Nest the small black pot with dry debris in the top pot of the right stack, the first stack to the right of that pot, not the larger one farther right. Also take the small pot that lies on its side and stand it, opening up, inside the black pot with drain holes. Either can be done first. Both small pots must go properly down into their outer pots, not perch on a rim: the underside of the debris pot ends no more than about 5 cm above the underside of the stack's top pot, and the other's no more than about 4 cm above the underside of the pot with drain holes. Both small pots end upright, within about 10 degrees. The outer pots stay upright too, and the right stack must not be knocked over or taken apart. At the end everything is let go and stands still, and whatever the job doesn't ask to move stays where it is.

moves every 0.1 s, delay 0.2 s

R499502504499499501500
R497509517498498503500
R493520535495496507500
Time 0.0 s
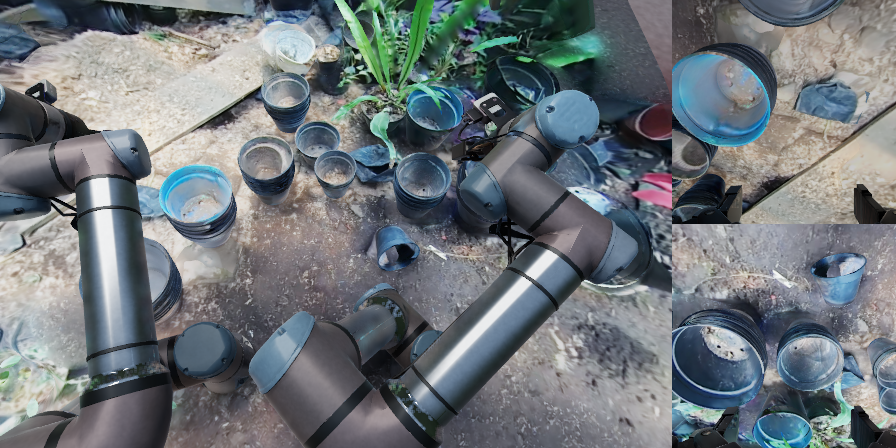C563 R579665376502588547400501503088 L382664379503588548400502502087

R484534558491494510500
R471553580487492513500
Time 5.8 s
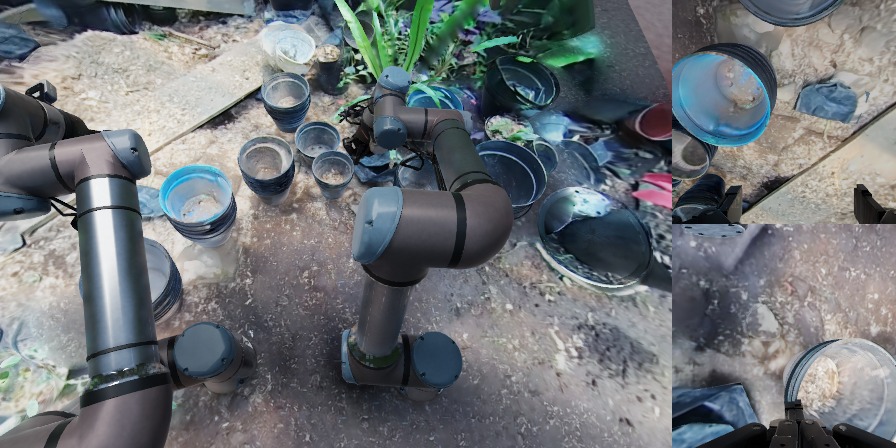C563 R517737427476597497404475485000 L382664379503588548400502502087

R499507488501525498540
R499507490501520499527
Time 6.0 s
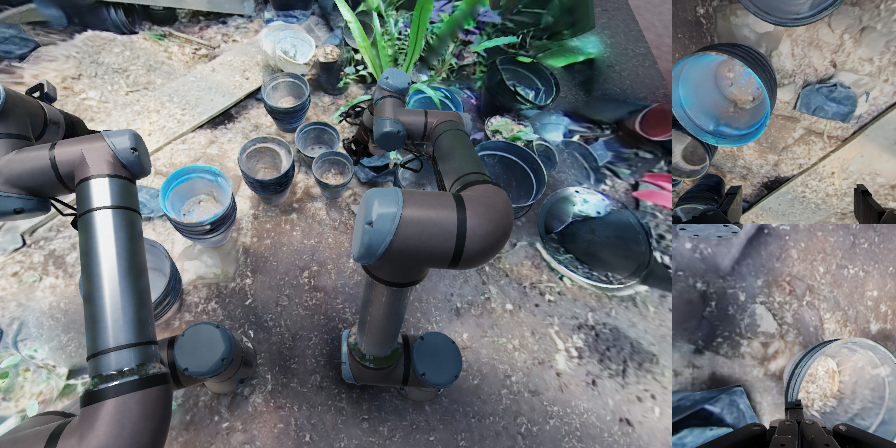C563 R517738426476597498404476490007 L382664379503588548400502502087

R499507492501514499512
R498510495500508499492
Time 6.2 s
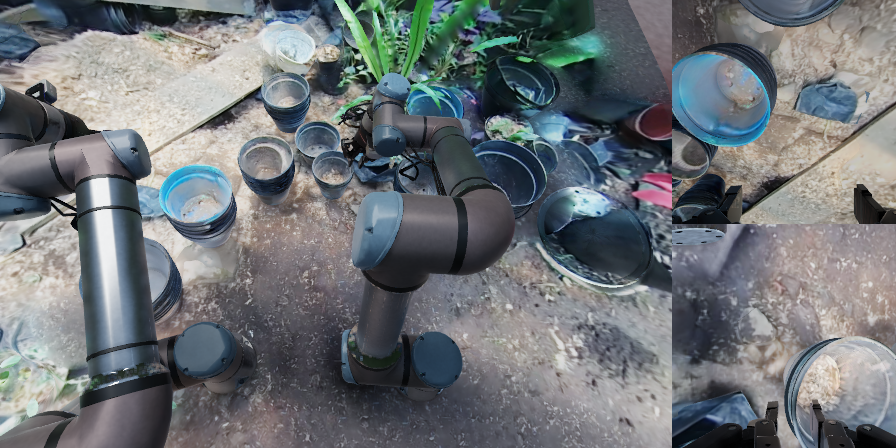C563 R517738425476597501403476499034 L382664379503588548400502502087

R497512497500504500492
R498511498500502500492
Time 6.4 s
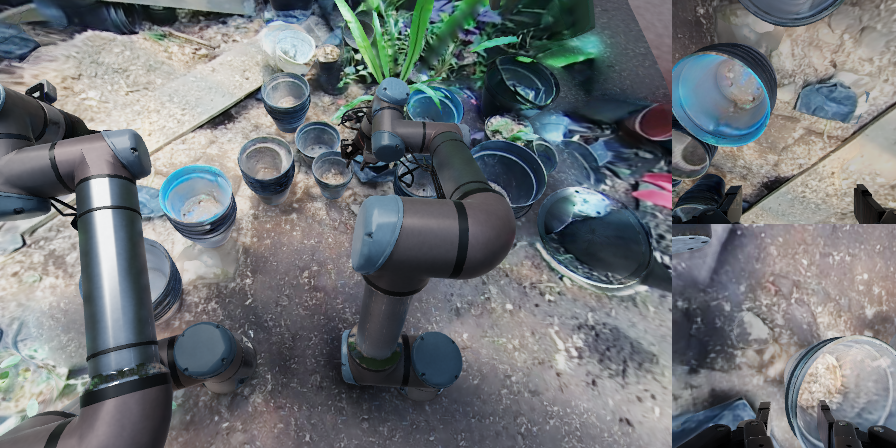C563 R516739424477597503403477506040 L382664379503588548400502502087

R498511499
R498511499500500500480
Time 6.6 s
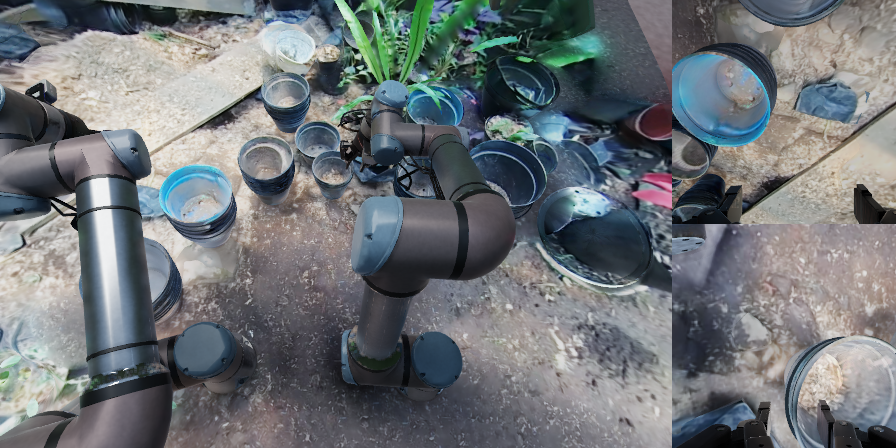C563 R516740423477597504403477508037 L382664379503588548400502502087

R498509499500500500468
R498507499500500500468
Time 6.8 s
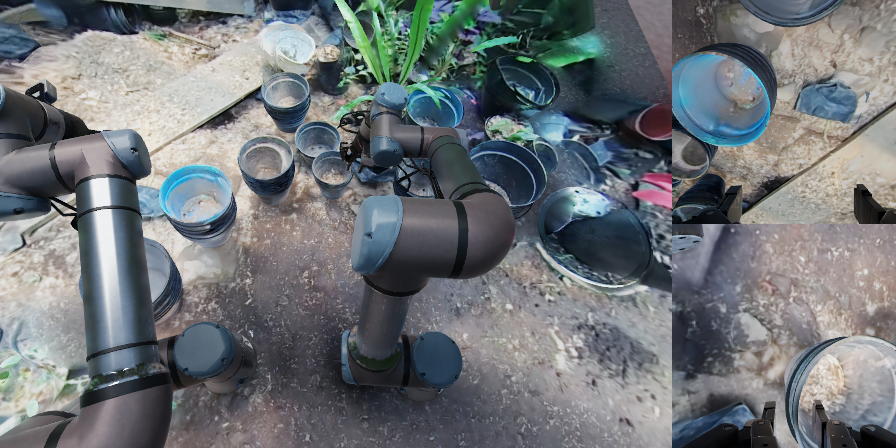C563 R516742423477597504403477508032 L382664379503588548400502502087

R499505499500500500468
R499504499500500500480
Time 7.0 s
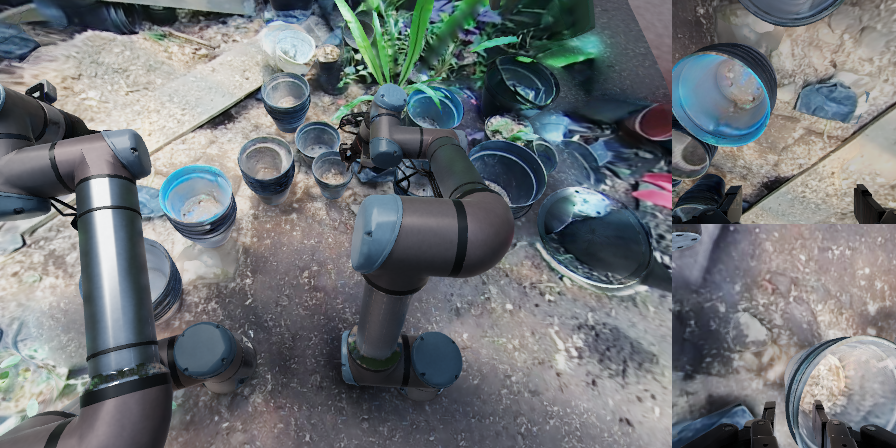C563 R516743423477597504403477508026 L382664379503588548400502502087

R500503499499500500495
R500502499499500500495
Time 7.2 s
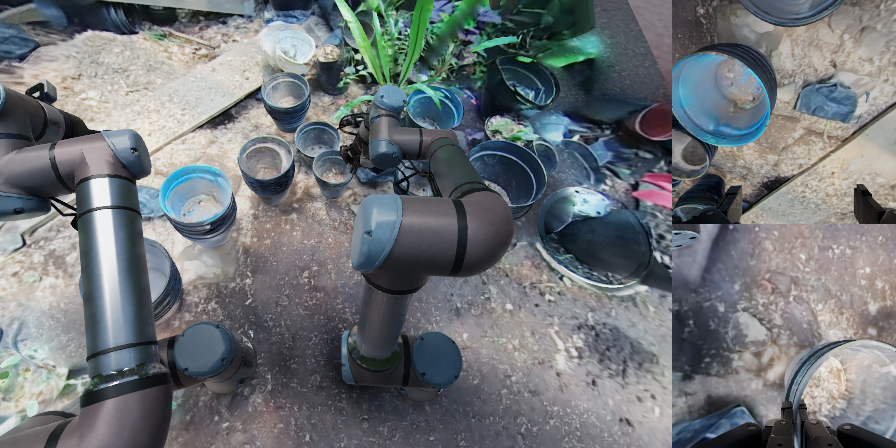C563 R515743423477597504403477508005 L382664379503588548400502502087

R500497499499500500495
R500492499
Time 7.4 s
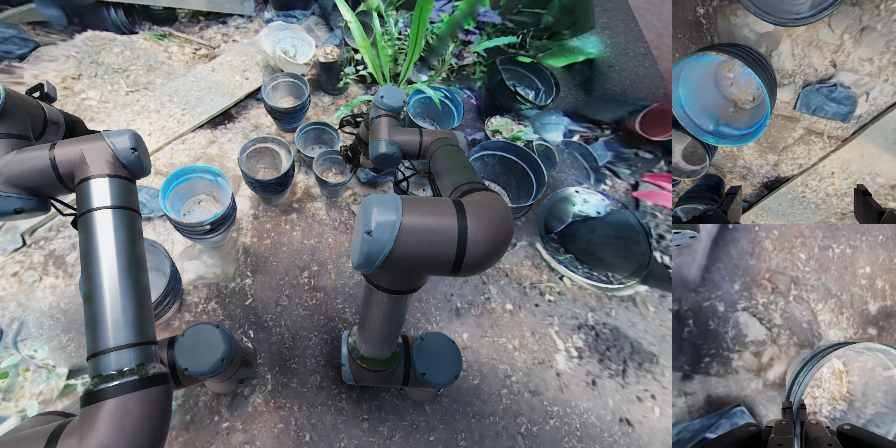C563 R515743423477597504403477508005 L382664379503588548400502502087

R500487498
R500483499
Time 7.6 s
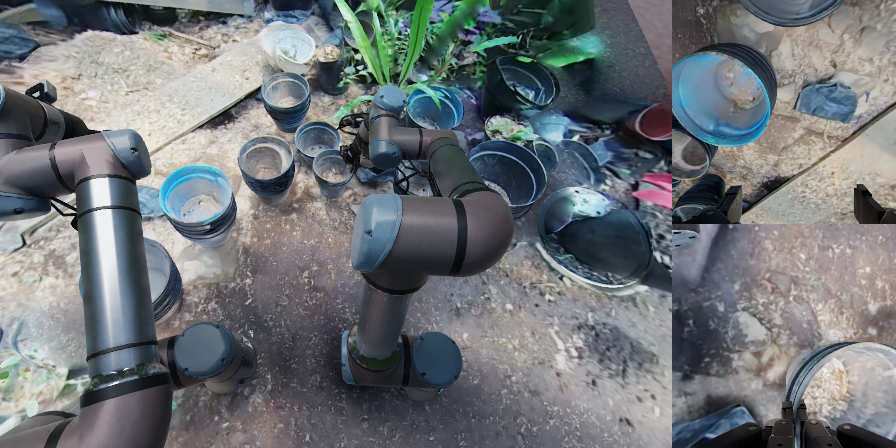C563 R515743423477597504403477508005 L382664379503588548400502502087

R500480500
R500479500
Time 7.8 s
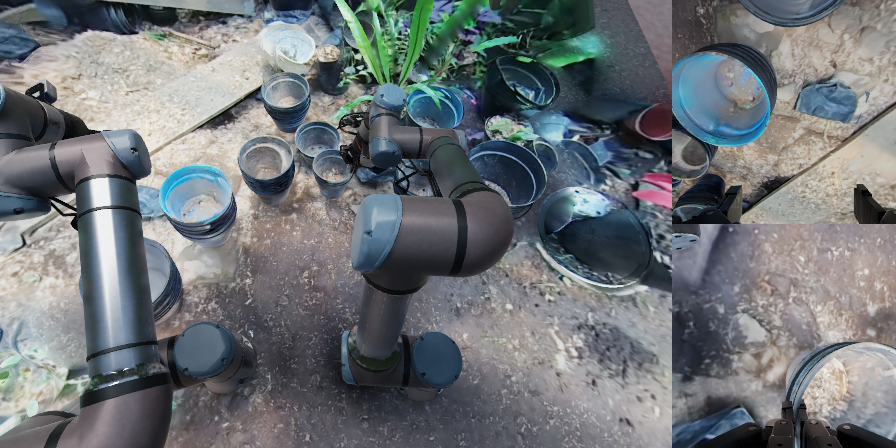C563 R515742423477597503403477508005 L382664379503588548400502502087

R500484500
R500488500
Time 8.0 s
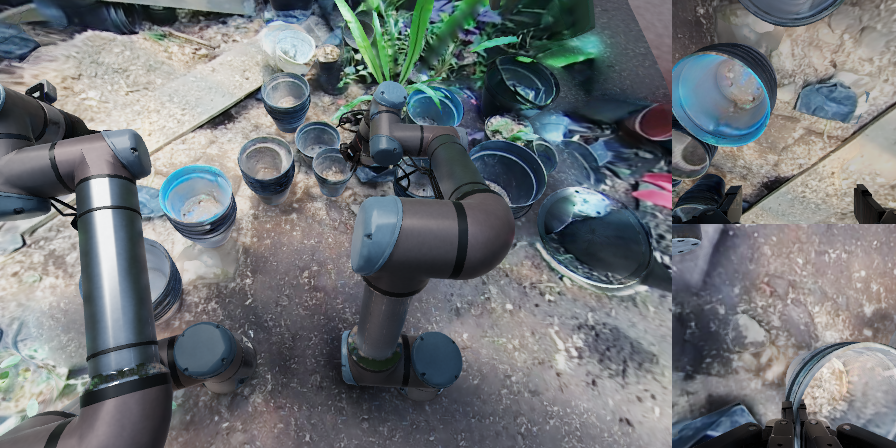C563 R515740423477597503403477508005 L382664379503588548400502502087

R500493499
R500496499
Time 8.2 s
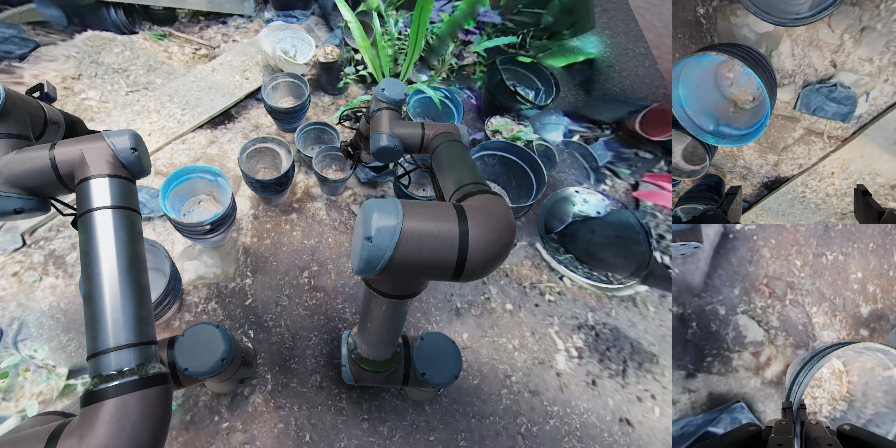C563 R515738423477597504403477508005 L382664379503588548400502502087

R500497499
R500498500
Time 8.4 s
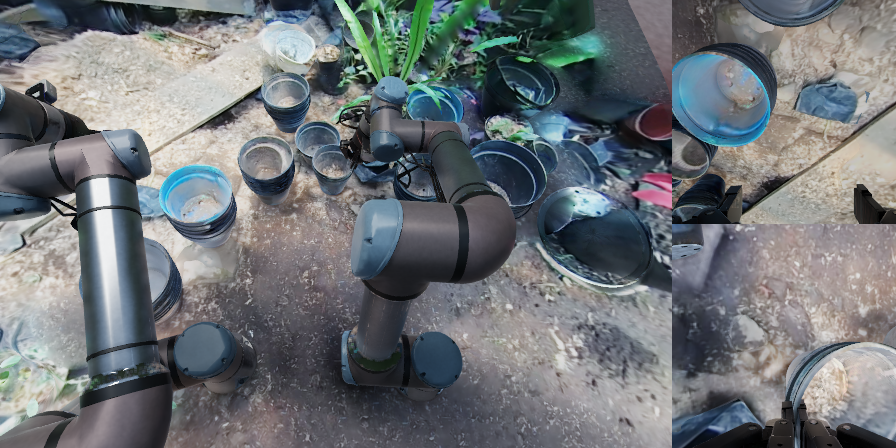C563 R515737423477597504403477508005 L382664379503588548400502502087

hold
hold
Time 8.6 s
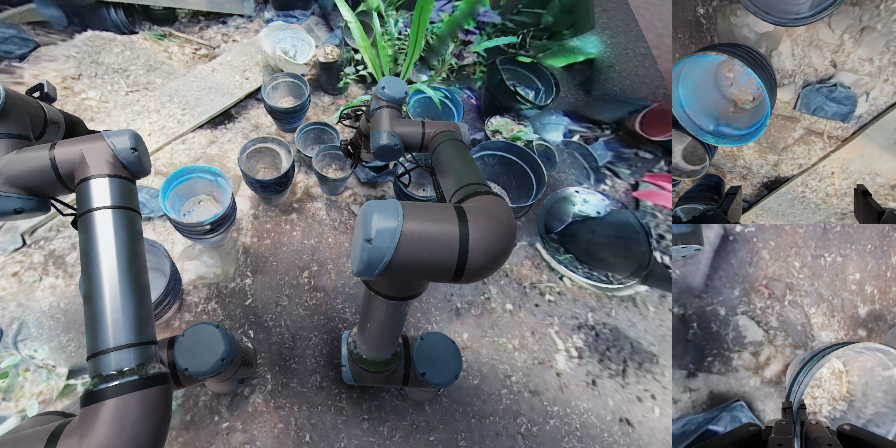C563 R515737423477597504403477509005 L382664379503588548400502502087

R511485499500504499495
R536451493500515499495
R566408481500529498495
R562415482500527499495
R576391466500536498495
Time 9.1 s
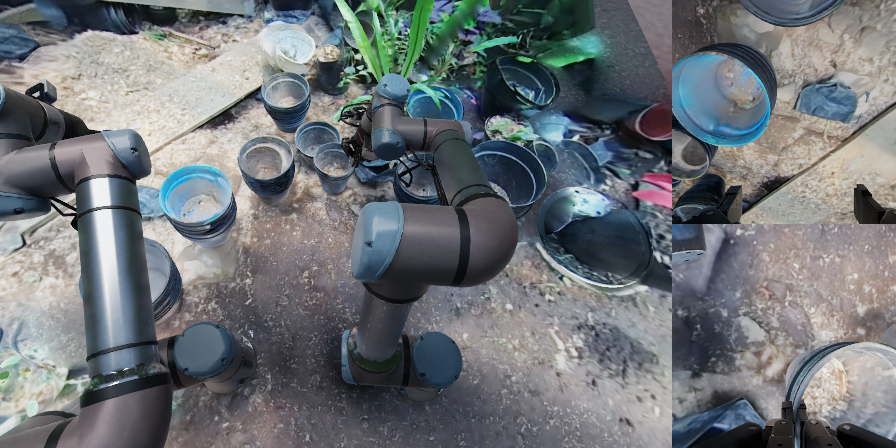C563 R518732423478597504403477513005 L382664379503588548400502502087

R557418470500528499495
R561409459500531499495
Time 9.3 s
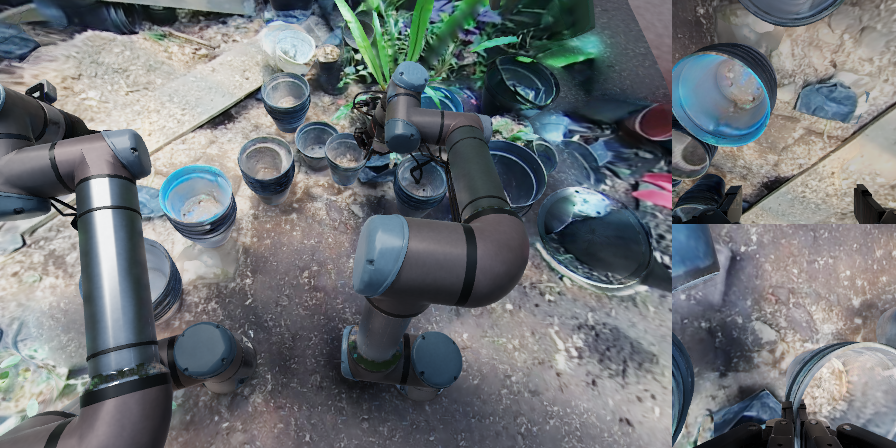C563 R527721421479598507406478525005 L382664379503588548400502502087

R551421459500527499495
R538441467500521499495
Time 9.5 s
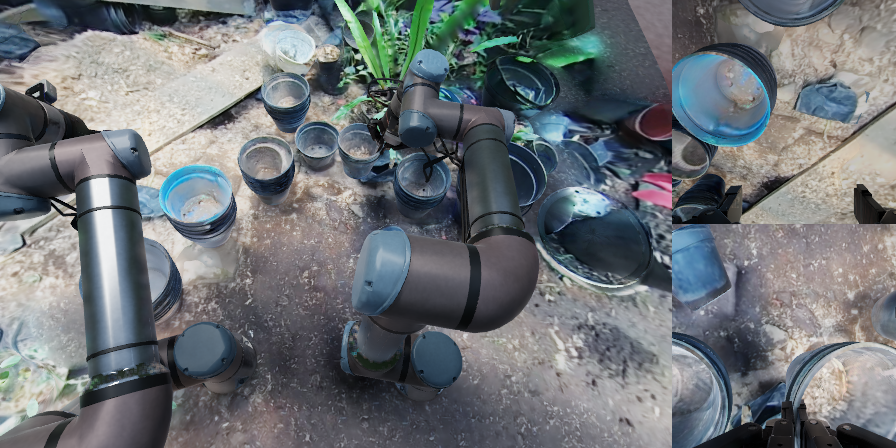C563 R535709417481598510410478537005 L382664379503588548400502502087

R524461477500514499495
R513479486500508500495
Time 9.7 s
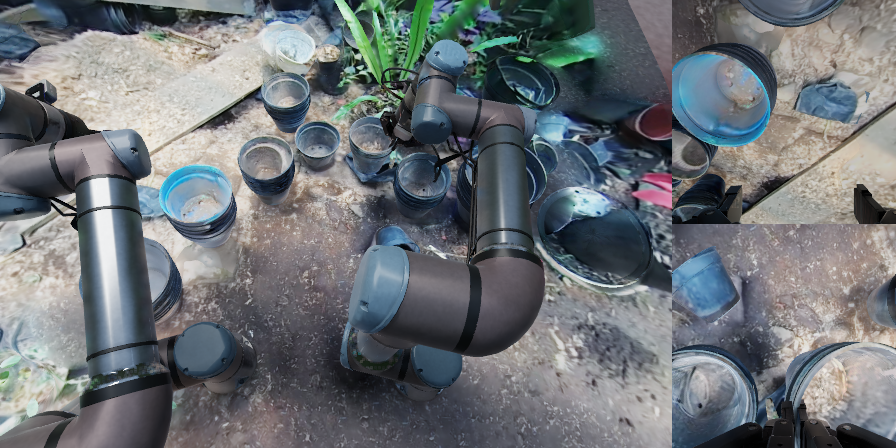C563 R541700413482598512415479547005 L382664379503588548400502502087

R507490493500504500495
R504495497
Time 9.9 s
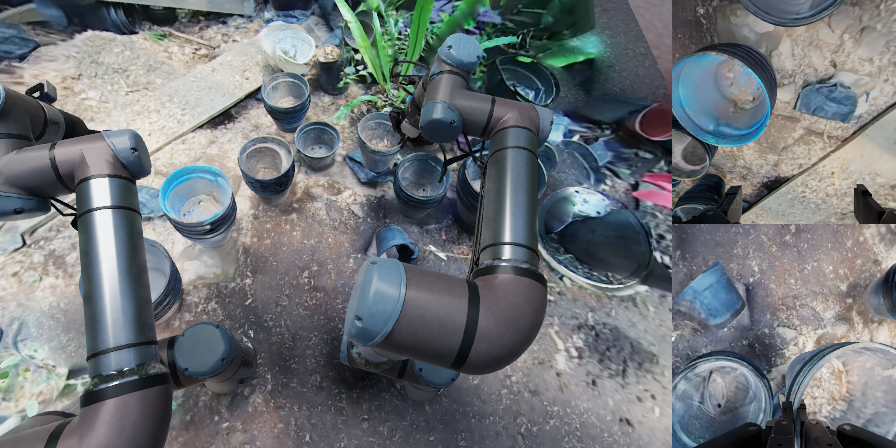C563 R544694409484598513418479553005 L382664379503588548400502502087

R502498498
R501499499
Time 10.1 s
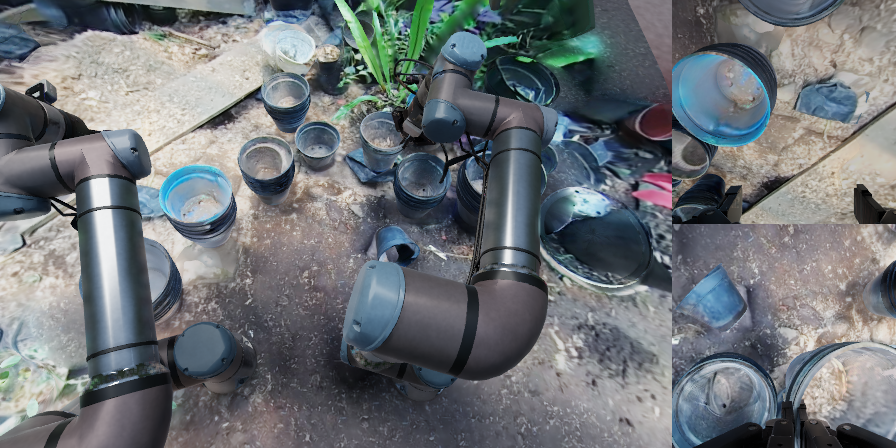C563 R545693408484598514419479555005 L382664379503588548400502502087

hold
hold
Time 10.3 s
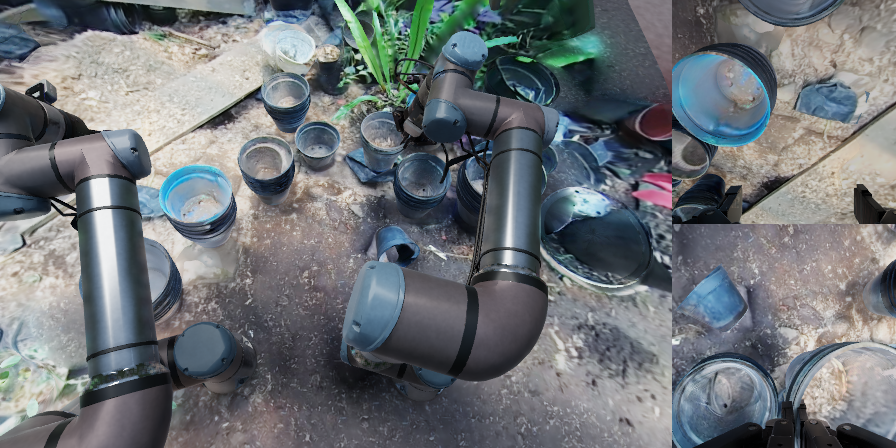C563 R546692408484598514419479555005 L382664379503588548400502502087

R519500493500509500495
R557501476501529499495
R591504457502549498495
R598506451502554498495
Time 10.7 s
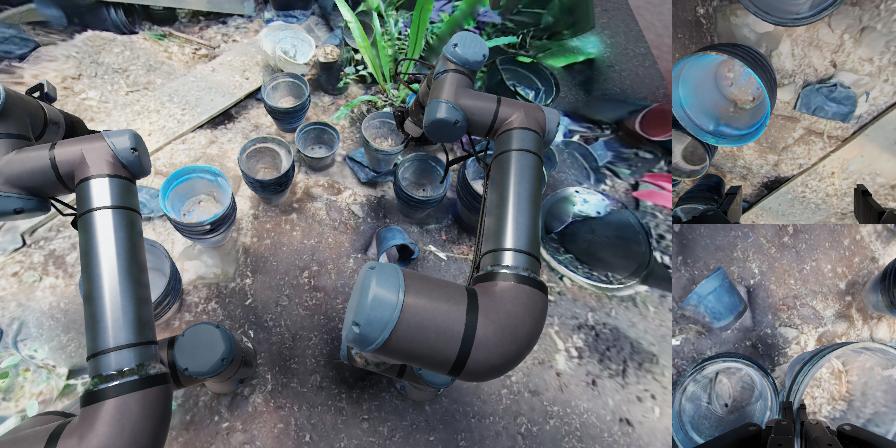C563 R547692408484598514421479557005 L382664379503588548400502502087

R577505459502544498495
R550504471501529499495
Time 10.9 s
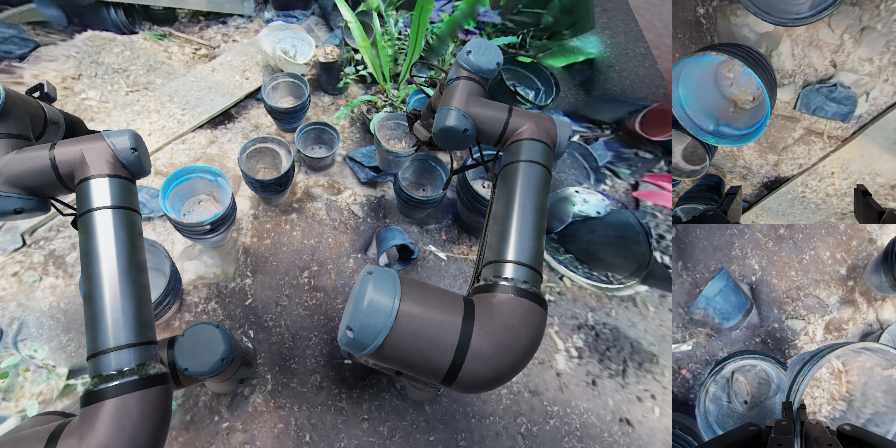C563 R557692404487598517431479570005 L382664379503588548400502502087

R527503483501516499495
R513502491501508500495
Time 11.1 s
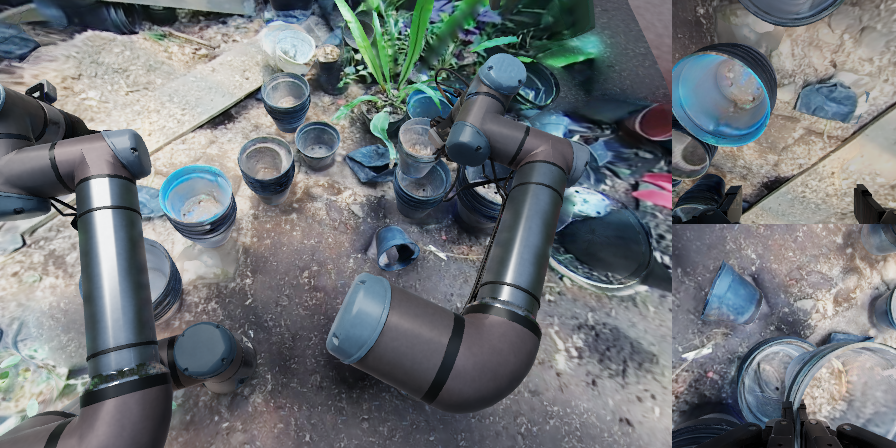C563 R568693399492598520448479582005 L382664379503588548400502502087

R506501496500504500495
R503501498
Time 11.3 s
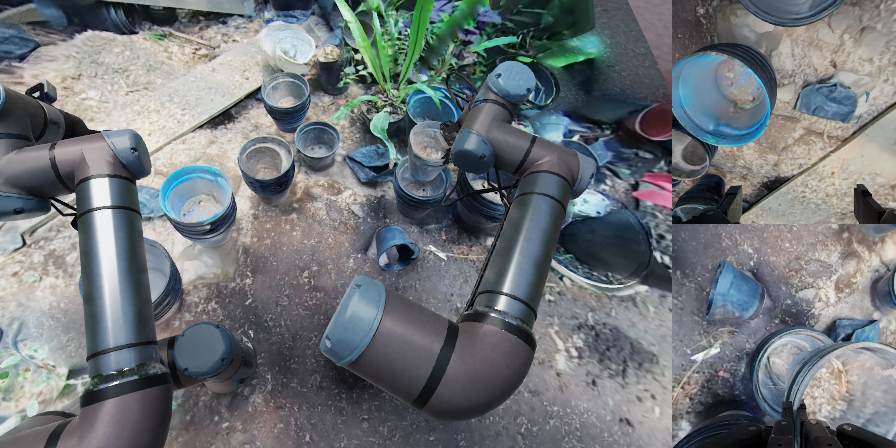C563 R572693396494598521454479586005 L382664379503588548400502502087

hold
hold
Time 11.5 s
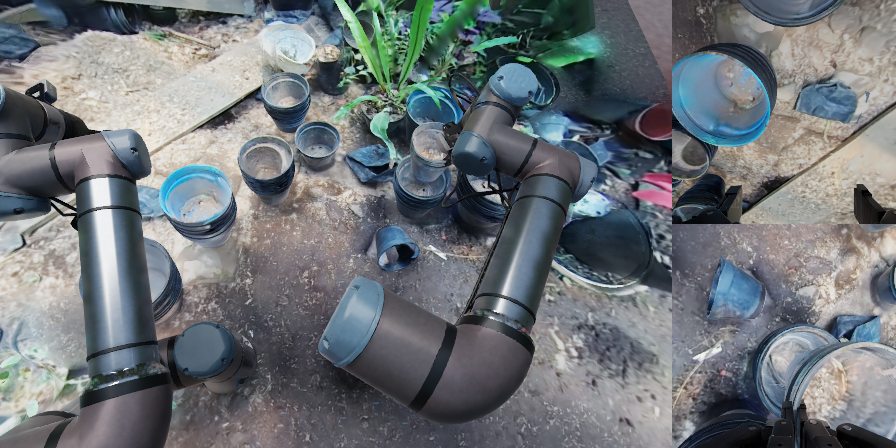C563 R572693396495598522456478587005 L382664379503588548400502502087

hold
R502511501
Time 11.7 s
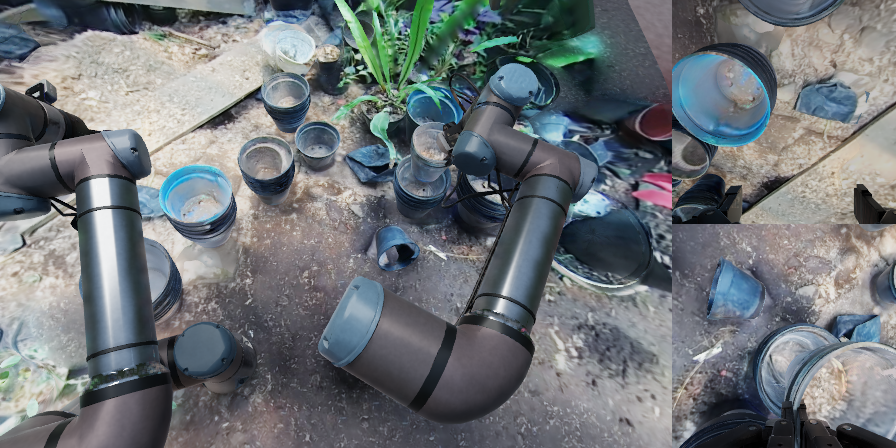C563 R573693396495598521457478587005 L382664379503588548400502502087

R504535504
R504567506501499500495
R503593505
R501603501
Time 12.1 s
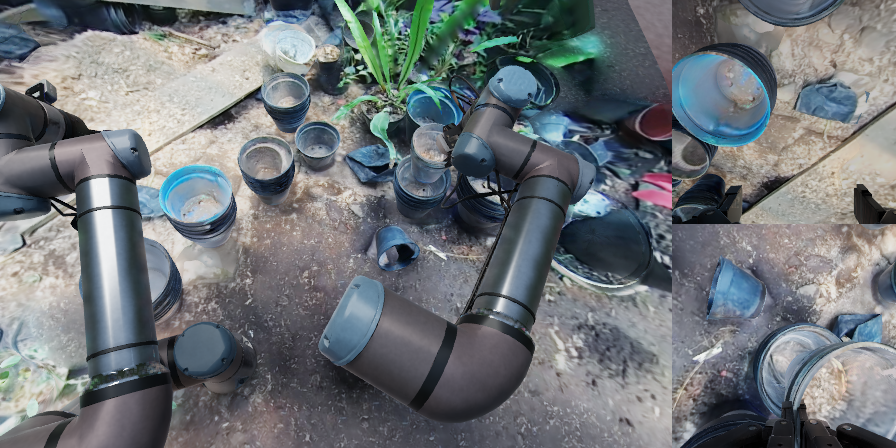C563 R573696396495598521457479588005 L382664379503588548400502502087

R498591497
R497565496
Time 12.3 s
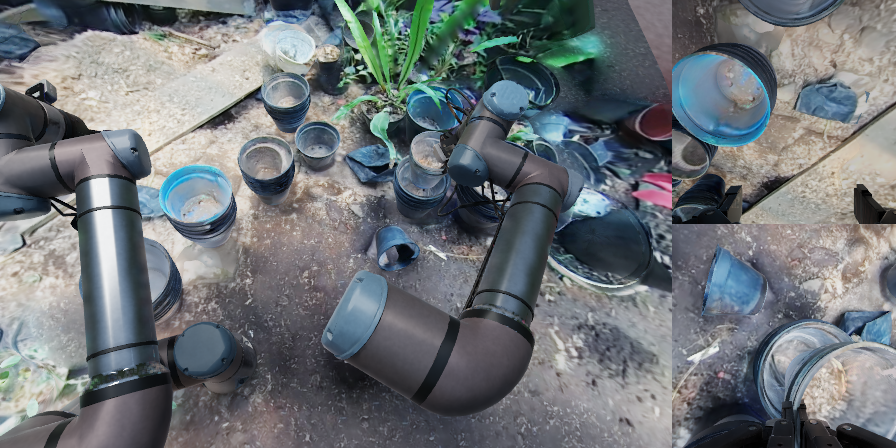C563 R574706397495597522456478587005 L382664379503588548400502502087

R497540496
R498521498
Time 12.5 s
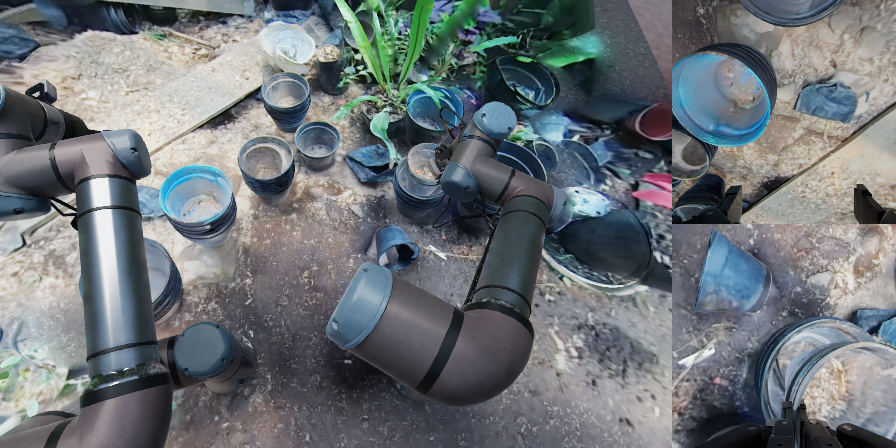C563 R574718397495597522456478587005 L382664379503588548400502502087

R499511499
R500504500
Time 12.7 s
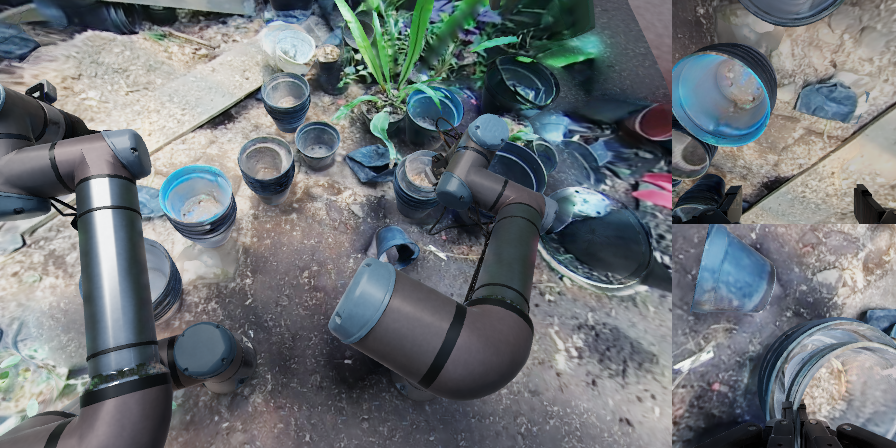C563 R573724396495597522456478587005 L382664379503588548400502502087

hold
hold
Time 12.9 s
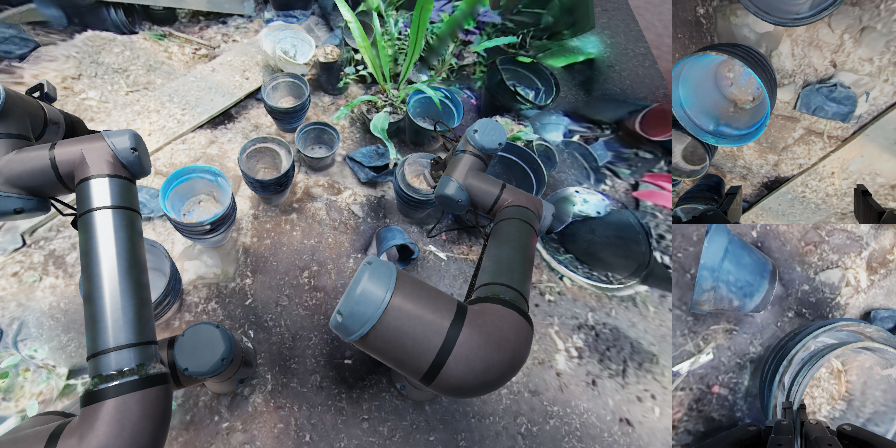C563 R573726396495597522456478587005 L382664379503588548400502502087

R500497500
R500497500
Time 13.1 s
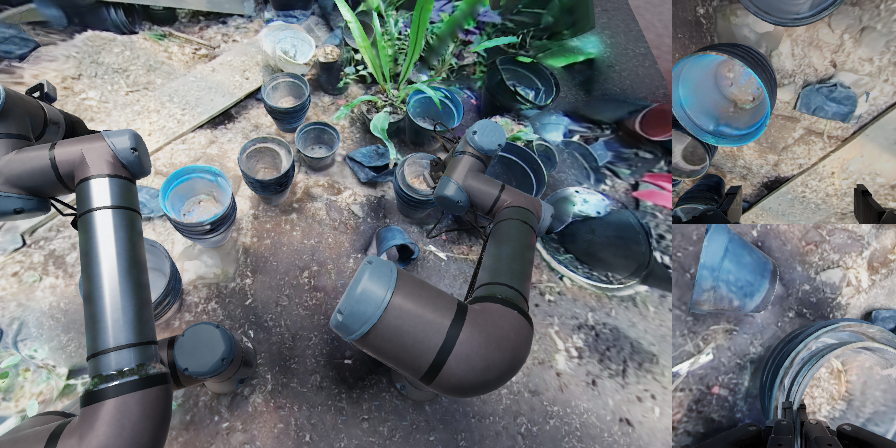C563 R573727396495597522456478587005 L382664379503588548400502502087

R500497500
R500497500
R500497501
R500497501
R500497501
R500498501
